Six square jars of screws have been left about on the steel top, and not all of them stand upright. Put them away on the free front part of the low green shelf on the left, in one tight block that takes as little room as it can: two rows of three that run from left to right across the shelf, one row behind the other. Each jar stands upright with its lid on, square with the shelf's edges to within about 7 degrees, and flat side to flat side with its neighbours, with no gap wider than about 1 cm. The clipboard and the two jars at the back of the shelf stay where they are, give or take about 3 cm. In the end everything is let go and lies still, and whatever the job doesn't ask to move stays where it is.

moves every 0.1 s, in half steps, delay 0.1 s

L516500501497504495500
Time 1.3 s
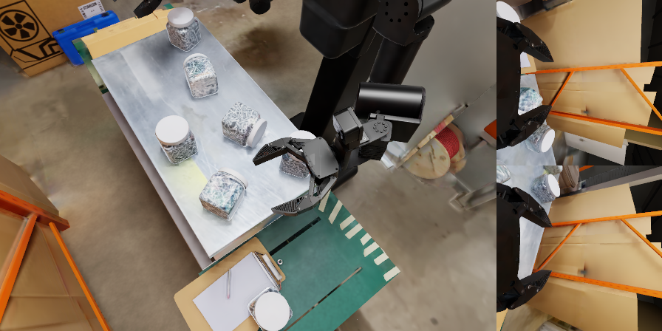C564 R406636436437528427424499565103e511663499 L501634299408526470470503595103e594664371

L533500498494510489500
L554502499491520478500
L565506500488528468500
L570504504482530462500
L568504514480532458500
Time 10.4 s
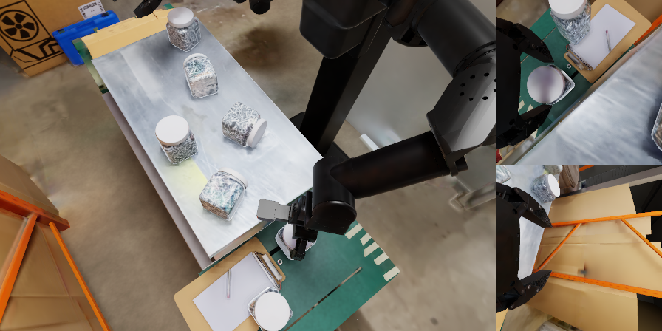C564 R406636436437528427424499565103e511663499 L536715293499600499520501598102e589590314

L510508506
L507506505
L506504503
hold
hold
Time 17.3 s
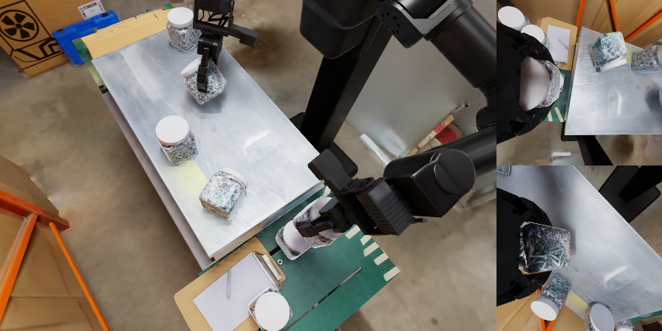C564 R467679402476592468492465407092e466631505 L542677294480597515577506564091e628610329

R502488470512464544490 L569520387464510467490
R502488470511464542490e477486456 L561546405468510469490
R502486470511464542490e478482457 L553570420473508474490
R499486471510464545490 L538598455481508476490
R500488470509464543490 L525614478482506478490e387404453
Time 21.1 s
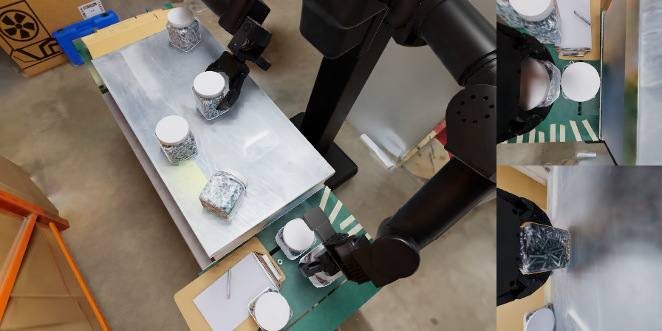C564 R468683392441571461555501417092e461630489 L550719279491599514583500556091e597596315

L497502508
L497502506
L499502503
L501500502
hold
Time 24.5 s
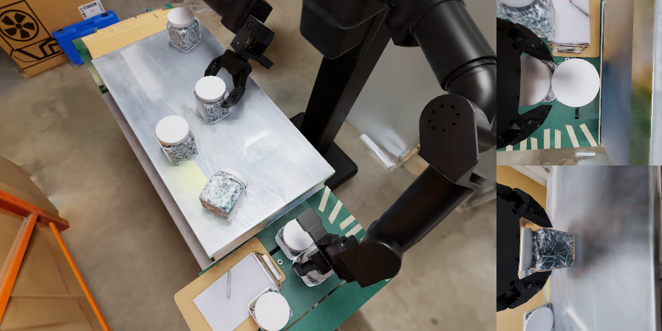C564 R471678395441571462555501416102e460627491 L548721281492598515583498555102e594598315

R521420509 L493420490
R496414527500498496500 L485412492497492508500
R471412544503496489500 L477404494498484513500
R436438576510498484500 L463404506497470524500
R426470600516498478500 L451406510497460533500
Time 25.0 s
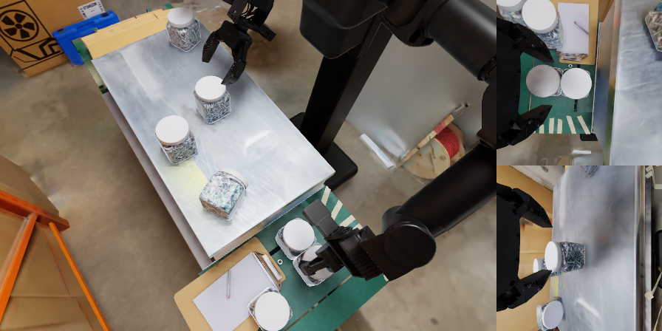C564 R470664405451579464558500419102e458616501 L547704281485598512576503564102e610594319

R424484619519502476500 L442410523500454538500
R431484622520502474500 L433410524496450540500
R433484623520500474500 L431414527496450540500
R433482623521500475500 L434418530498452539500
R440486626523500475500 L436424533499454537500
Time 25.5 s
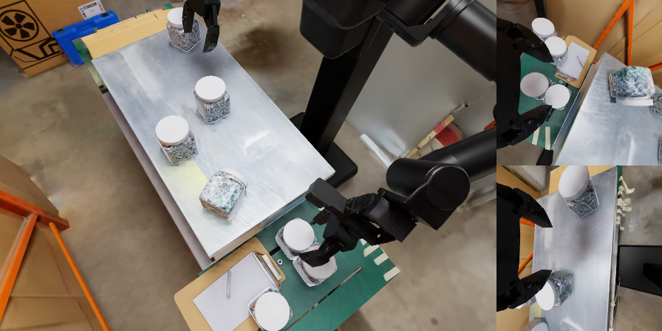C564 R455663441479596484561500421102e465596529 L533683287453588494532524592102e633611333

R443488625522500473500 L436428533498454535500
R443492625517502477500 L432430529498454535500
R444496626517502480500 L426430527496454536500
R455502612512502485500 L416434521496454536500
R462506592508502489500 L407436517497454538500
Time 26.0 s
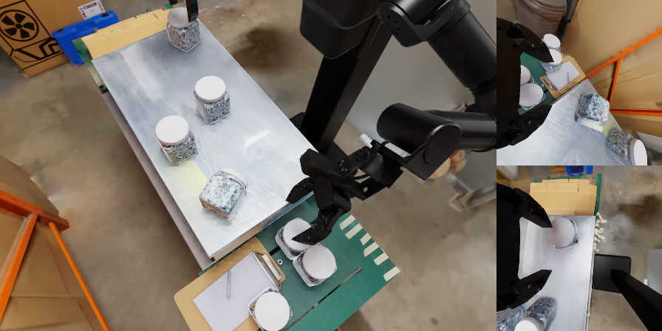C564 R444662471498600498562500422102e471592536 L518670293440572466482529594102e626632343

R478514557505502493500 L398446508498454539500
R487524532 L391456503499456541500
R497526511 L391472512501456540500e365604575
R500520504 L395484519500454538500e377582589
R500510500 L411494546501456536500
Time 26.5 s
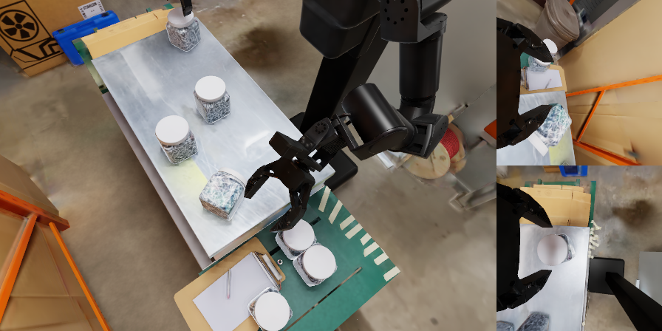C564 R441666477500600500562500421102e472592537 L498664292441552439440522577102e603657359

R499504498 L424498571502456535500
L442502591505462531500
L457510599505468527500
L471506596503476519500e493508565
L477506593505484513500e499502537
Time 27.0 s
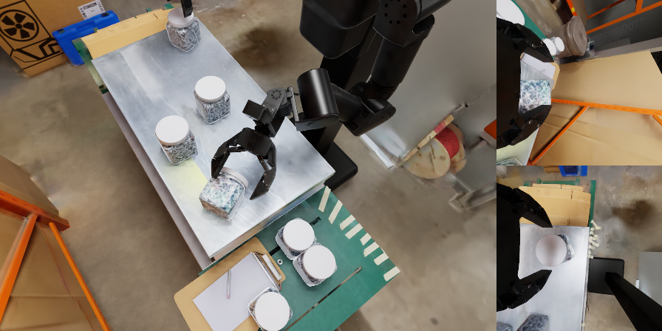C564 R441667477500600500562500421102e472592537 L486662310455539420414503550102e588666383

L487512548501492506500
L490528516501496502500
L497528495
L495524494e518496457
L497510495e515496456
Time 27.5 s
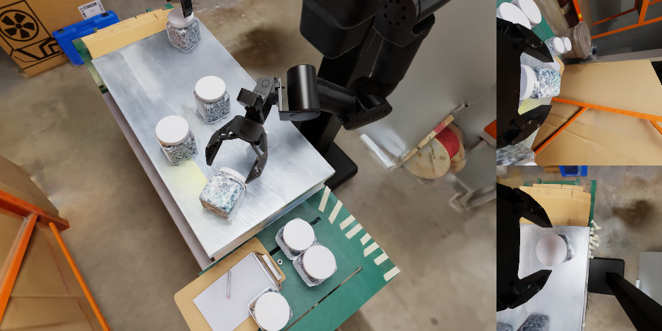C564 R441667477500600500562500421102e472592537 L484667316457539418411499546102e589666386

L498498492
L496494497
L499496498
hold
R503514496 L494516489
R503526494500496500500 L492532480
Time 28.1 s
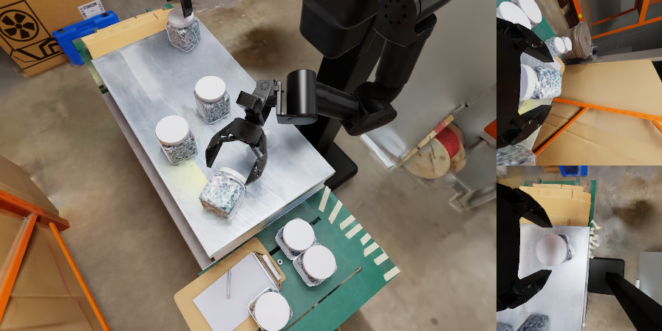C564 R441668476500600500561500421102e471592537 L483668315457537418411500546102e591666380

R506530495 L491554473e513494464
R504528498 L488562468e512494458
R503522501 L490554472
R502516499 L490540481
R502510499500500500466 L494528488
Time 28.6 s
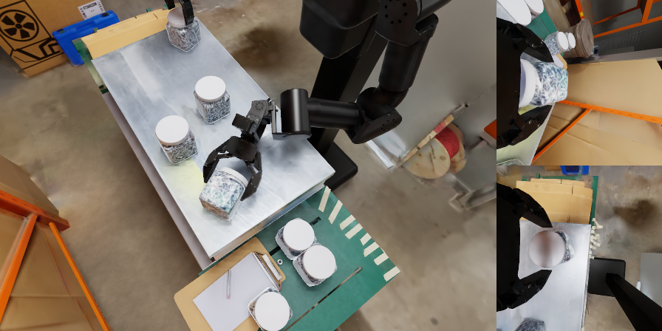C564 R441674476500600500563500422102e471593536 L481681309457538418411500546102e592665375

R502508499500500500466 L494522489e503494476
R503502501500500500471 L496512493500502500466e505494470
R503502501500500500480 L496504493498502501466
R503500501502500499480 L498500496500500500471
R503500501502500499480 L499500498500500500478
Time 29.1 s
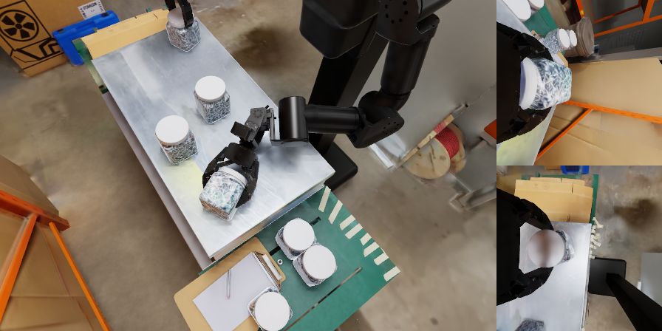C564 R442675476500600500563500422090e471593536 L480683308457537418412500547091e593664371

R503488501 L499498498500500500478e503494480
R503476501 L499498498500500500478e503494476
R517468476498496501490 L499486498
R529466448 L499472498
R559476415496490502490 L504450491500502500490
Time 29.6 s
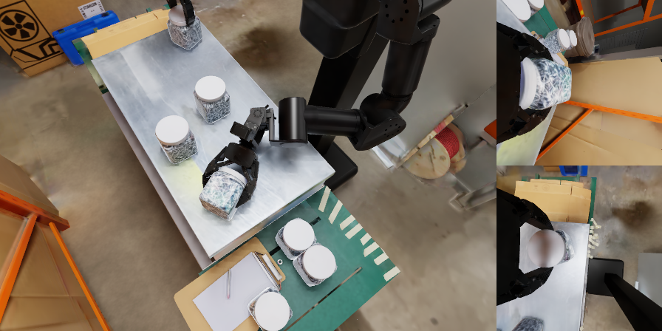C564 R447670470500600501563501423089e468594533 L480683309457540419412502548091e594662366

R577486397498484501490 L505426484498502501490
R592490395497482499490 L526430446495510491490
R597490402497482499490 L542450417496522480490
R604490414498482501490 L562464395495528469490
R610492417498482501490 L562460395493532465490
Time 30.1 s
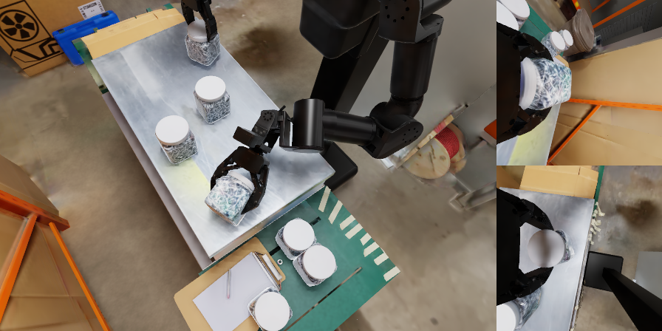C564 R470669446500600501572501431089e461600521 L490681297451554431427518566091e601653352

R614492424497482499490 L559456397492534463490
R618494427497482499490 L560456394492534463490e533406399
R609494420500482500490 L565458396492532463490e535392407
R602494410499480498490 L568458401492532463490
R583494396497482499490 L574460409493534461490
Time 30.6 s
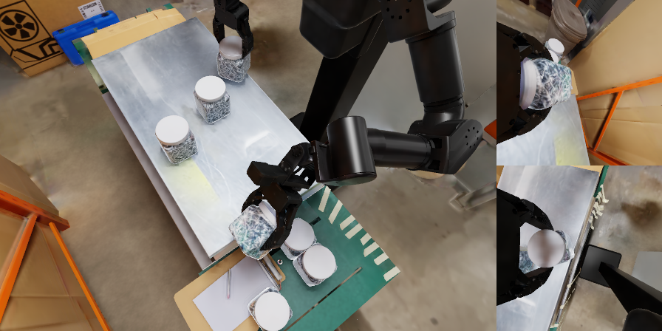C564 R496669425501600501581500442089e454606495 L506680280453573451465536586091e611629331

R566494384498484501490 L581462413492534459490
R547492374498484501490e499480343 L584462420490534460490
R538490370498484501490e510460350 L584462427490536460490
R519490386498486505490 L587466438493538461490
R515492404497488504490 L589468446493536461490
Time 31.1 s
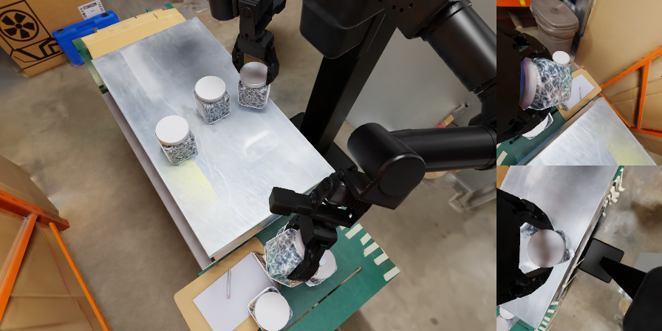C564 R506669398500600500587500451089e454606465 L527679268468588464508540591091e618604322

R515494434500490500490e517458433 L592474452493536461490
R511494451500494500490e510448450 L593482458495536460490
R499496471 L596494459497536459490
R496500484 L598508458496536457490
R501500493e499472494 L594526460497536456490
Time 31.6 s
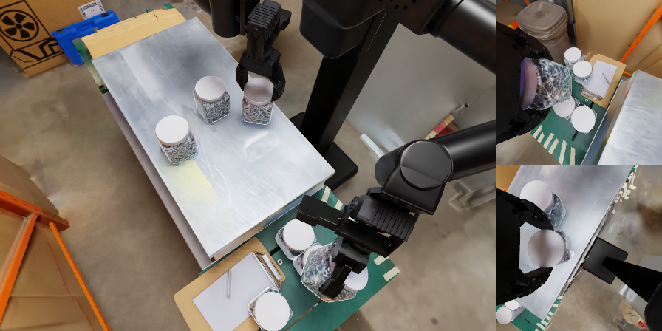C564 R509670388500600501589500455089e457600451 L553681260495596472556526578091e622594322

R503496496e498464496 L586538462497536456490
R496490497 L571556463497532461490
R495490496 L554570469500530466490
R501492497 L540578472502524474490
R503492496 L531582473501518479490
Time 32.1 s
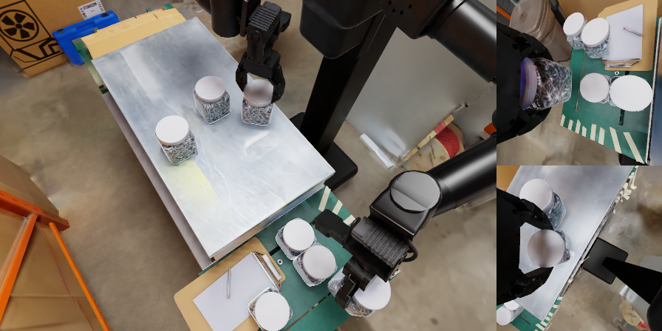C564 R509670388500600501589501455090e457596450 L569699253519594470581502559091e620604323

R501492497e499476498 L516578478499510489490
R501494497e499474498 L499574485498504496490
L488552490
L485536492
L483516489
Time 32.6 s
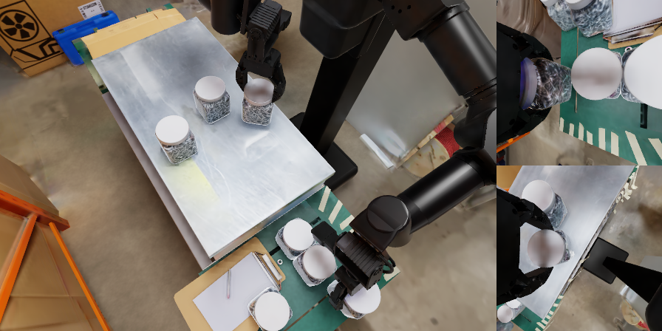C564 R509669388500600500590500456090e457594450 L571715253522593470583498556091e615617324

L489508488
L491496487
L494490488
L494486485
L496486484
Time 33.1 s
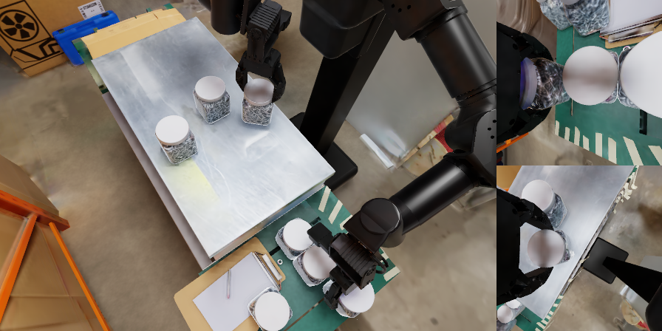C564 R509670388500600500590500456090e457593450 L570718253522593470583498556091e613619324

L497486486
L495486487
L496488488
L498490492
L499494494
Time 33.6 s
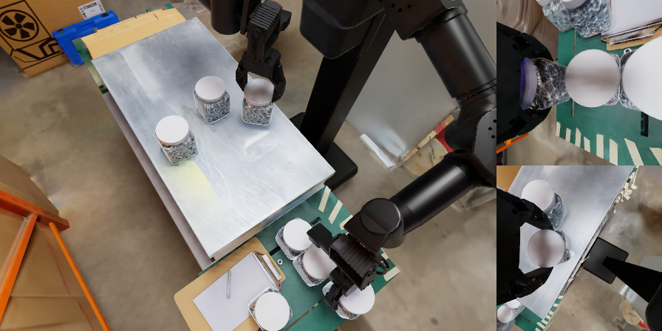C564 R509670388500600500590500456090e457593450 L569717252521593469583499556091e613619324

L500496496
hold
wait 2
R500514500 L493520504
R500526500 L488540506
R500526500 L483558516
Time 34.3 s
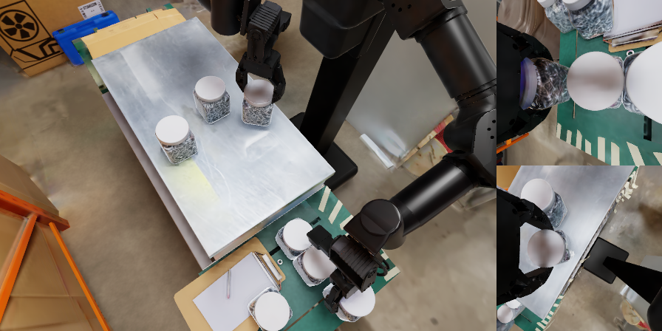C564 R509672387500600500590500455090e457594450 L568719251521592468583500556091e611621324

R501520502 L481562519
R500512500499498498514 L482548514
R501508502500498500514 L486536512
R499504503500500500511 L490524507
R497506504500500500506 L494518505
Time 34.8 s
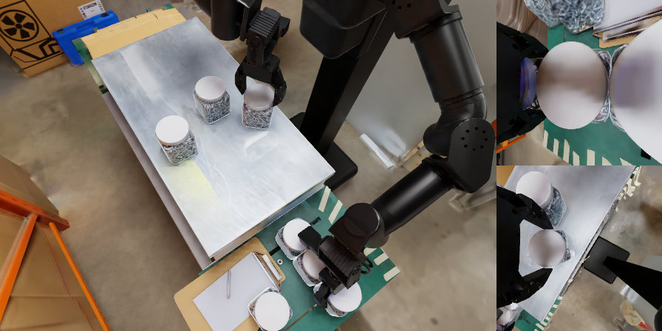C564 R509674387500600499590499456101e457596450 L565729253521593469583500556091e606627326

R498506505 L496512505502502499514
R498506505 L497508504502502499512
R500506504 L498506505500500500510
R500504504 L500512513503500501505
R499504503 L502516517
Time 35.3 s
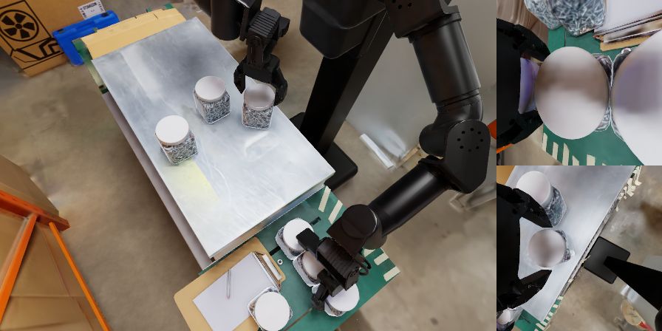C564 R509674387500600499590499456102e457596450 L564729252520592467583502556102e605628326

L504516516
L504516516
L504514516
L503510510
L501506506
